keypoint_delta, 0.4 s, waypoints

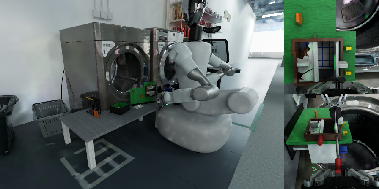R 240 356 1496, -99 -1 14, 1 -100 1, 14. L 125 356 1412, -34 -5 94, 2 -100 -4, 3. Camera 758, 0 29 96, 100 -1 0

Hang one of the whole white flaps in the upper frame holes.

R489500492499488500499516500 L500500500500503501500494500
